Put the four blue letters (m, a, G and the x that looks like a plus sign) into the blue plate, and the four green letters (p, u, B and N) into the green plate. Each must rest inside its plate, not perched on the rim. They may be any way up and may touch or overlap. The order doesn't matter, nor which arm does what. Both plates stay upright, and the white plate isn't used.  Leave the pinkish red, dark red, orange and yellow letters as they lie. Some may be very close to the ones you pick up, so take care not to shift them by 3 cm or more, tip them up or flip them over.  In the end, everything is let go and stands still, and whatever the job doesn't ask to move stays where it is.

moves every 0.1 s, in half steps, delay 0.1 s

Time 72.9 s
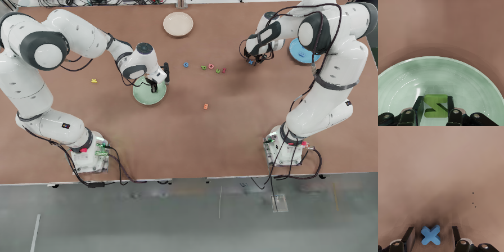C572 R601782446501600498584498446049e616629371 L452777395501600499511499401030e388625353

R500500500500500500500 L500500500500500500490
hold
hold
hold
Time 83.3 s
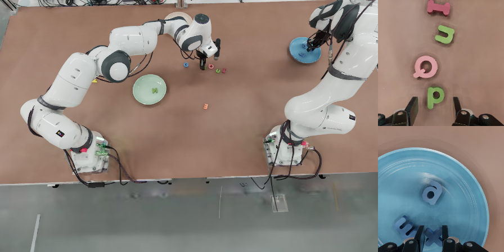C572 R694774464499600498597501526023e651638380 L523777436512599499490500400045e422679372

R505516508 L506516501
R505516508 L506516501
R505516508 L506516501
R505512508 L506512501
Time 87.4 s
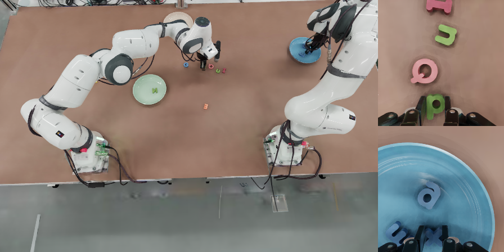C572 R694779464499600497597501526023e652641382 L524781436512599499490500401023e424683372

R500508500500500500514 L499486497
R500508500500500500514 L498454499
R500506500500500500508 L498424499
R500500500 L490400494
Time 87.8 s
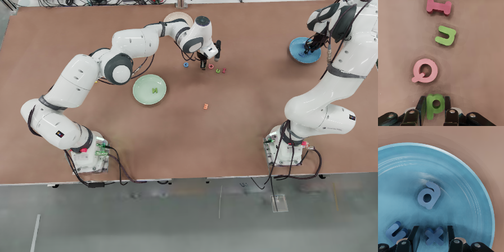C572 R694779464499600497597501526037e652641382 L524777437512599500490501401023e423679371

R500494500 L480388486498496499490
R500464500 L448412466497488498490
R500432500 L419442449494482499490
R490404497501498498500 L377474426492474498490
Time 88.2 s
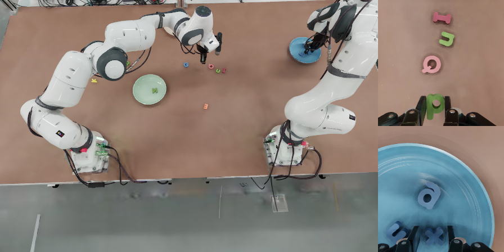C572 R694778465499600497597502526037e651640381 L522764436511599502491503400023e420669371

R481386493 L346494410493470496490
R447406484500494496509 L322502395495466497490
R412434475499492497509 L310500386497464498490
R367470464499486497517 L307494382498464499490
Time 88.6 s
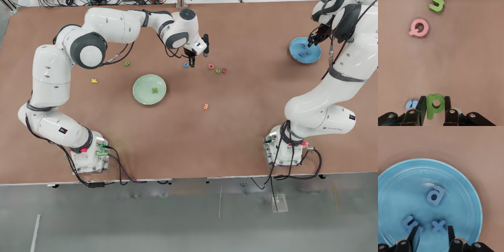C572 R690763467499600498596501528046e648633376 L499764426511599501507501400023e404646368

R335492457499482497509 L312486382499464497490
R316500457501480498508 L319484386499464497490
R310500458504478498500 L326482390502462497490
R311496457504478498500 L329490397502462497490
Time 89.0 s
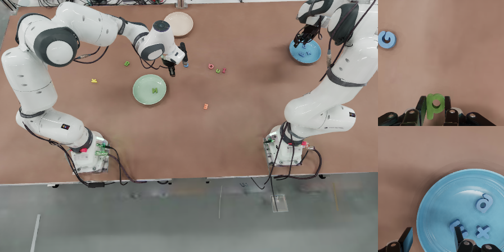C572 R667763464499600495593502536055e641629372 L474764412509600501521499402023e392630358

R316494457505478499500 L334496400505464496490
R319492459505478499500 L346510410505466496490
R321492460505478499500 L359522420507468497490
R322494463507478497500 L395524442507476497490
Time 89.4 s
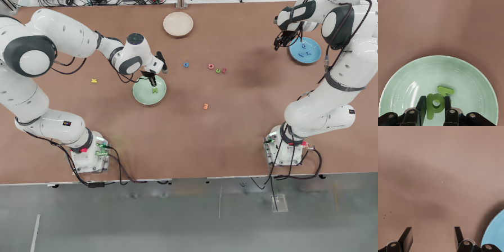C572 R634764459500600495588503548055e631625368 L445768395508600502541498409023e383619343

R322494465507478497500 L429522459508482495490
R321496467507478500500 L471510482506488494490
R321496467507478500500 L498498499506492494490
R325496469507478500500 L514490511506494494490
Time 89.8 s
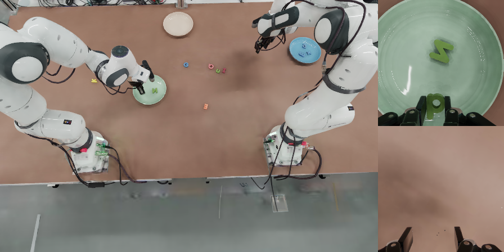C572 R605764454500600496582502558055e624624366 L433773388507600503546499411023e381616338

R325498472505478499500 L522486518506496494490
R323498475504478500500 L522484518506498494490
R319500482504478500500 L522484518506498494490
R318506488504478500500 L522484518506498494490
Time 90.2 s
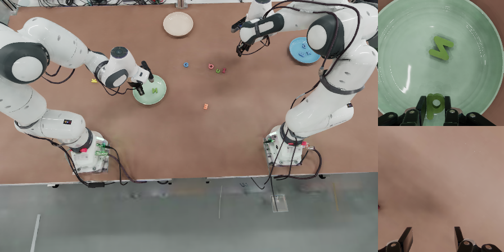C572 R577763449501600498574501567055e616625365 L433773388507600503547499412023e381616338

R315512489502478501500 L522484518506498494490
R313518493500478500500 L522484518506498494490
R312518494500478500500 L522484518506498494490
R311520496500478500500 L520486514505498496490
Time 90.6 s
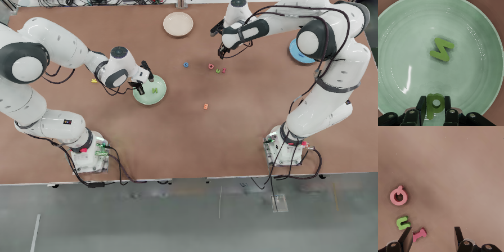C572 R549762445501600499566500576055e608629367 L434772389508600504547500412023e381616338

R308520497500478500500 L515490509
R307528496500478500500 L513494506
R307536496500480500500 L511498502
R319552498500482500500 L511498502
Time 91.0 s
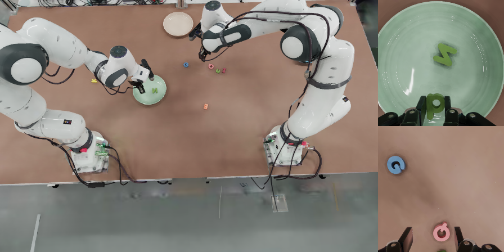C572 R521764441501600499556500583055e597637371 L434771390509599506547501412023e381616337

R332566499500482500500 L511500502
R370566506500486500500 L511500502
R403560509502492501500 L511500502
R442540514 L511500502
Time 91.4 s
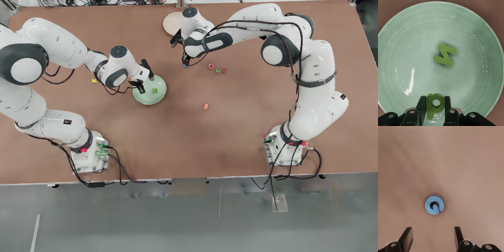C572 R500772438501600499549500587055e586648374 L434771390509599506548501412023e381616337

R469522516 L511500502
R485508514 L509500501
R491500511 L507500500
R493500508 L504502498
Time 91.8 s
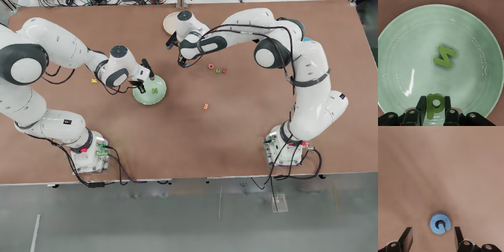C572 R497774440501600499549500587055e583654376 L435771390509599506548501412023e381616337

R494502506
R493506503
R495506501
R496506500
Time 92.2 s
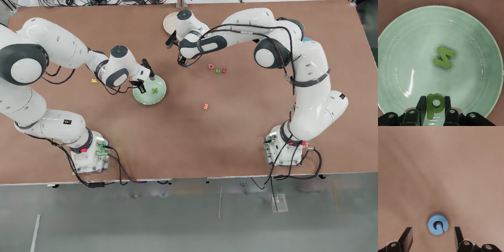C572 R497774441501600500549500587055e583654376 L436771390509599506548501412023e381616337

R494506499
R495504497
R495502497
R495502497
R495502497
R495502497
R495502497
R497502498
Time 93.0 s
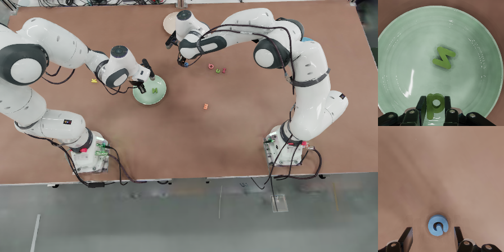C572 R497774441501600500549500587055e583654376 L436771390509599506548501412023e381616337

hold
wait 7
R501506503 L503504502
R501512503 L503510502
R501512503 L503510502
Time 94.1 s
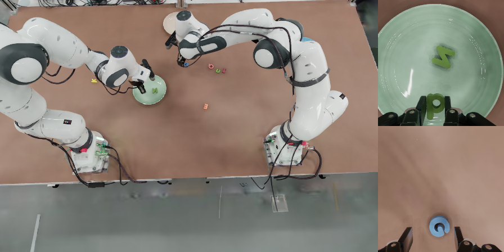C572 R497775440501600500549500587055e583655376 L435771390509599505548500412023e381616338

R500514507 L505514503
R501516510 L504516505
R502516513 L503518507
R502518513 L502522508
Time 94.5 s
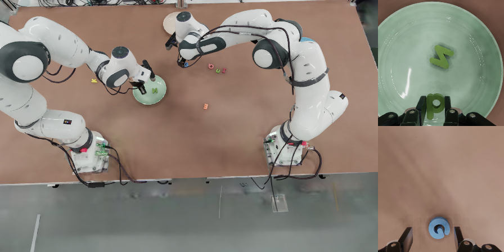C572 R497777440501600499549500587055e582656377 L436773389509600504549500413023e381617340

R503520514 L505522508
R503518514 L507522504
R503518514 L508520502
R502518513 L508518502
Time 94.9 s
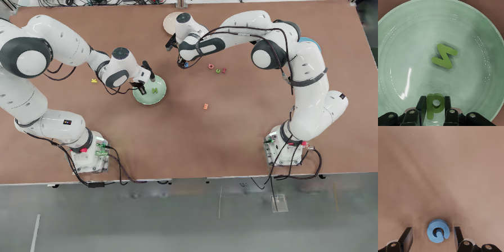C572 R497779441502600499549500587055e582658377 L435775390509600504549499413023e382618343

R502514513 L508512502
R500512512 L507512504
R500510512 L507510504
R502510513 L507510504
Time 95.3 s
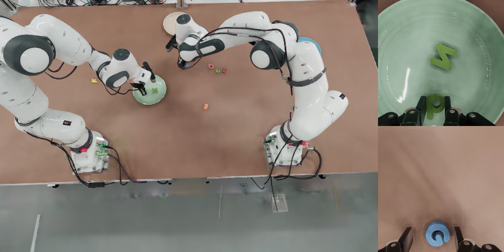C572 R497781441502600499549500587055e581659378 L435777390509600504549499413023e382619345

R502512513 L505510503
R502512513 L505508503
R500512512 L505508503
R500512512 L505506503
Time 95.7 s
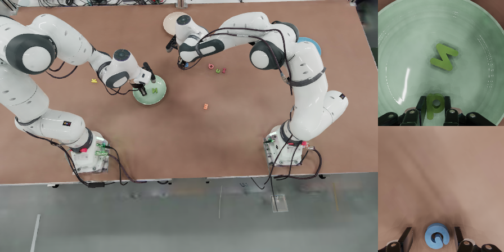C572 R497782441502600499549500587055e581660378 L435778390509600504549499413023e383620346

R500512512 L505506503
R501516510 L506504501
R500500500500500500500 L500500500500500500490
hold
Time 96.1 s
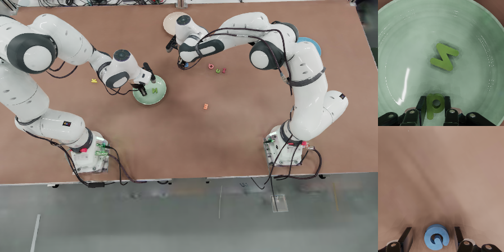C572 R497782441502600499549500587055e581660378 L435779390509600504549499413023e383620347

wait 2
R500498500500500500460
R500494500500500500460
R500496500500500500460
R503500495498500499463
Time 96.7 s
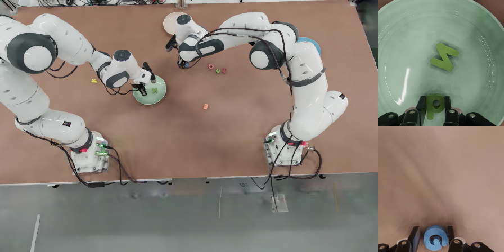C572 R496781442501600499549500587031e581660378 L435779390509600504549499413023e383620347

R504502493498500499470
R504502493498500499470
R504502493498500499470
R504502493
R504502493
R504502493
R504502493
R504502493
R503502495
R503494495 L500504500
R503486495 L500508500
R503454495 L500508500500500500514
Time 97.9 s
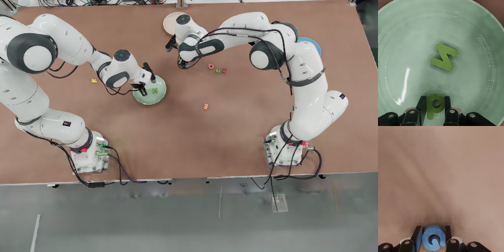C572 R497782441502600499549500587031e581659378 L435779390509600504549499413023e383620347

R504422498 L500508500500500500514
R512392500 L500508500502500501514
R518370501 L500508500502500501508
R554388504500504504490 L500502500
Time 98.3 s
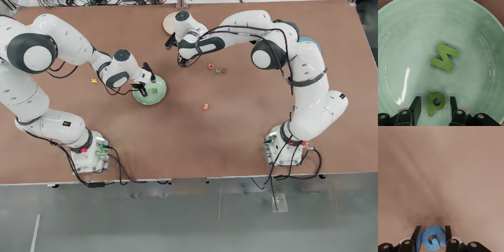C572 R497772442504600499549499587031e583655376 L435779390509600504549499413037e383620347

R587418506500506504490 L500494500
R641454510498508503490 L500464500
R676476515498510503490 L500436500
R695486517499512506490 L491408511503500502500
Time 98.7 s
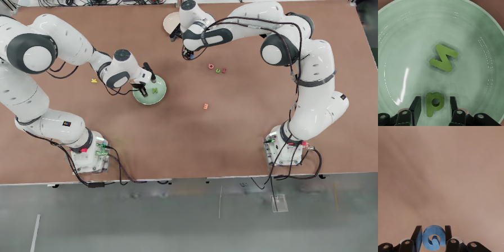C572 R508764444505600499552498585031e589646374 L436778389509600503550498413037e383619345

R702486517500512507490 L477392523507498504500
R703484512502512508490 L451410554508488507506
R699480510502512508490 L434434579507480509506
R696478508503512507490 L416466613502466508511
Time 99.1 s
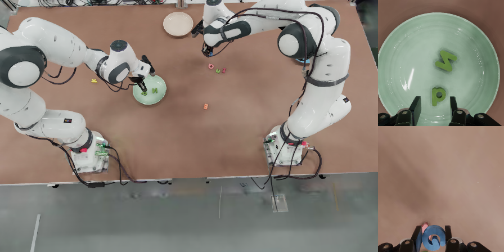C572 R541765450504600497559500580030e603636373 L434764394508600504553499415043e380615334

R693478509503512507490 L405492639498456508505
R691478512505512508490 L397512660495450509505
R688480513505510508490 L400528671493448508500
R689482516506510506490 L407552670492448505500
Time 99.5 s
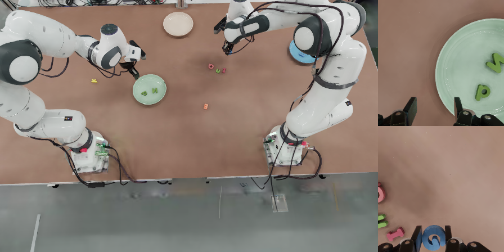C572 R570765454504600496565500576030e613629370 L419761414504600505571501430048e376616339

R687482515506512506490 L413568667491448504500
R685482515506512506490 L429578642492456505500
R683482517508512507490 L439580620492464505500
R681482520508512507490 L462564582496476507500
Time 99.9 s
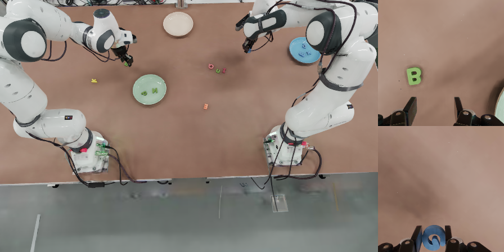C572 R600765458504600496570500571030e622626369 L407769435503600502585498448048e372623355

R681482520508512507490 L475544553499484506500
R680484522508512507490 L487524529500492507500
R679484524507512504490 L489510514500496507500
R680486527507512504490 L488504509502498508500
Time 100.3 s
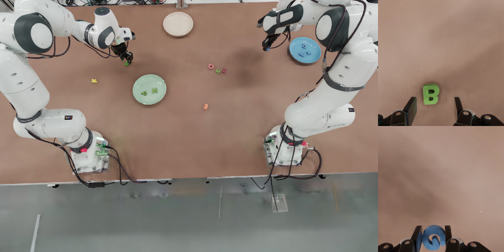C572 R625765460502600496575501566030e629626369 L406774441503600500588497453048e371629363

R679486533507512504490 L489502507502498508500
R677496539507510504490 L489504507502498508500
R680510543507510504490 L487504506502498508500
R666534542504510505490 L487504506502498508500
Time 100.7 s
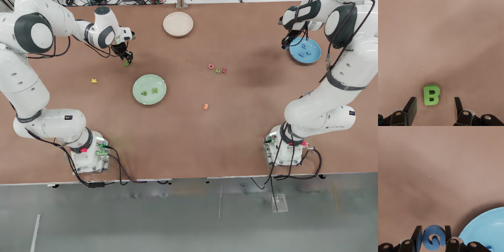C572 R656763463502600498580500560030e638627370 L406774441503600500588497453048e371629363

R655550542502510504490 L488504504502500508500
R616552540502506504490 L488504504502500508500
R583548536502504504490 L488504504502500508500
R544530531 L490504505503498507500
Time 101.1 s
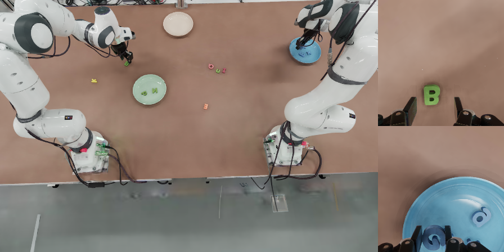C572 R677770466502600497583500556030e645632376 L405774441503600500588497453048e371629363

R521512527 L490504505503498507500
R510498522505498503490 L490504505501498505500
R506492518505498503490 L490504505
R505490515505498503490 L490504505
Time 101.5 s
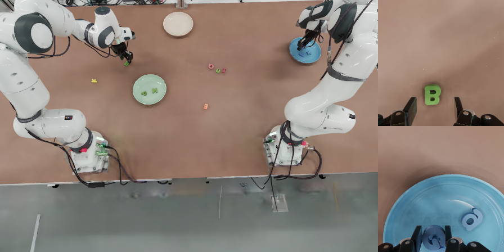C572 R679773467501600497583500555030e647636379 L405774441502600500589498454048e371629363

R504492512505498503490 L490504505
R504492512505498503490 L491504504
R504492512505498503490 L492504505
R505492510505498503490 L496504502
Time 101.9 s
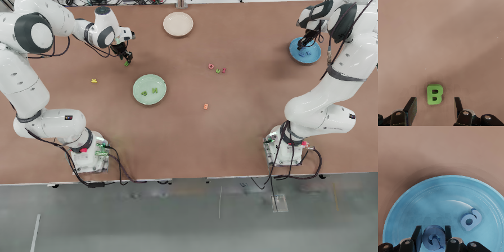C572 R679773468501600497583500555030e647636379 L404774442501600500589499454048e371629363

R505492510505498503490 L499504502
R505492510 L499504502
R507494509 L499504502
R507494509 L499504502
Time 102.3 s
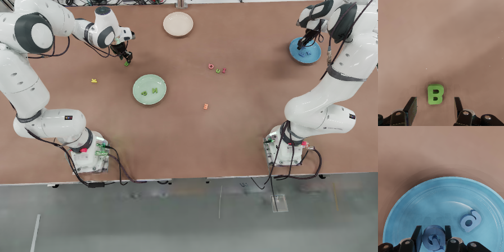C572 R679773468501600498583501555030e647636379 L404774442501600500589499454048e371629363

R506494506 L499504502
R506494506
R506494506
R506494506
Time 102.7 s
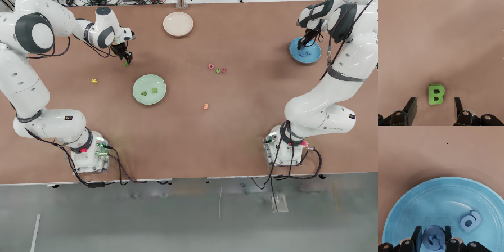C572 R679773468501600498583501555030e647636379 L404774442500600500589500454048e371629364

R506494506
R506496506
R504496505
R502498504
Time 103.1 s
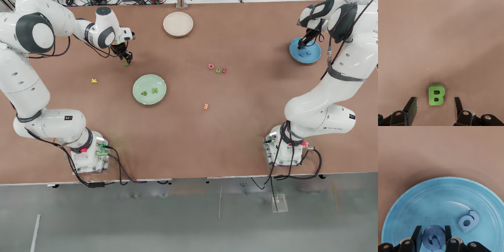C572 R680772468500600498583501556030e647636379 L404774442500600500589500454048e371629364

R500498504
R498498503
R498498503
R498498503
R498498503
R498498503
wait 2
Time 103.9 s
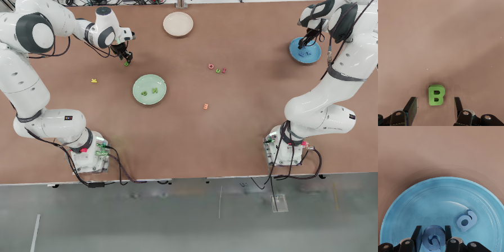C572 R680772469500600499583500556030e647636379 L404774442500600500589500454048e371629364

hold
hold
hold
hold
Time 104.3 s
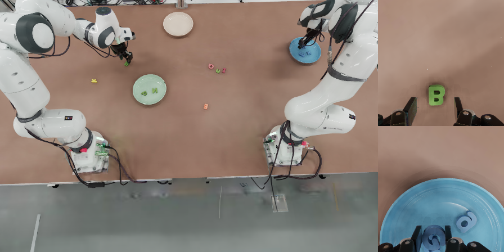C572 R680772469500600499583500556030e647636379 L404774442500600500589500454048e371629364

R498506499 L502504501
R500512500 L502508501
R500512500 L502508501
R502518501 L503512502
R502524501 L504518505
R502528504 L505520508
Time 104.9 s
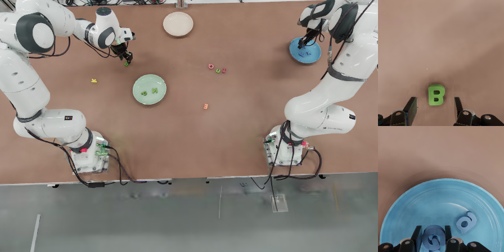C572 R680772469500600500583500556030e648636379 L404775442500600500589500454048e371630364

R502532504 L505522508
R502532504 L505524510
R501530505 L505522508
R501528505 L505522508
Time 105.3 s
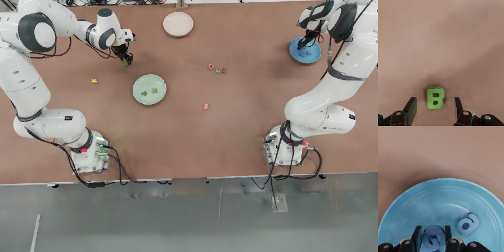C572 R680775469500600499583500556030e648637380 L404778442500600500589500454048e371631366

R503528507 L503522507
R503526507 L503520507
R503526507 L503518507
R503522507 L503516507
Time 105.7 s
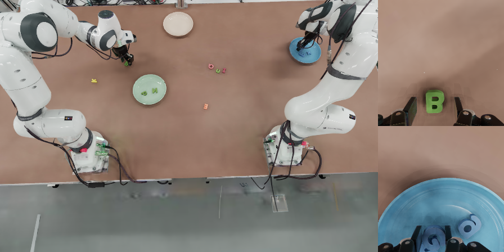C572 R680777469500600499583500556030e648638381 L404780442500600500589500454048e371632367

R502522508 L502516508
R502520508 L502514508
R502518508 L503516507
R502518508 L503516507
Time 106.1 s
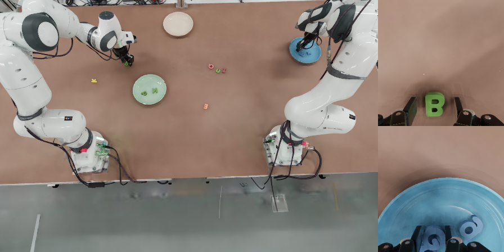C572 R680778469500600499583500556030e648638381 L404782442500600500589500454048e371633368

R502518508 L503516507
R502518508 L503514507
R502518508 L503514507
R502518508 L503518507
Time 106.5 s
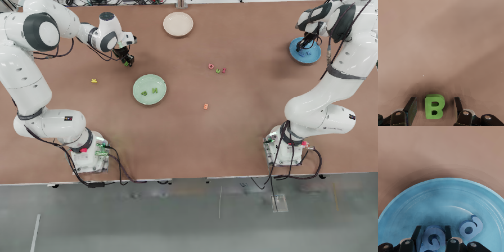C572 R680778469500600500583500556030e648638381 L404783442499600500589500454048e371634369

R502518508 L502520504
R500500500 L500500500500500500500
hold
hold
hold
L502506501
L502510501
L503512502
L503516502501500498500
L503518502
L503522502
L503524502
L503528502
L500500500500500500500
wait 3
L500494500
L500490500
L500490500500500500460
L500490500500500500460
L499494497500500500460
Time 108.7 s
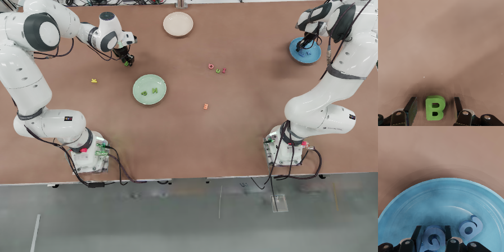C572 R680778469500600500583500556030e648639381 L405782443500600501589501454032e372634369

L499498495498500499468
L498496492497500501476
L498496492497500501476
L498494492498500499476
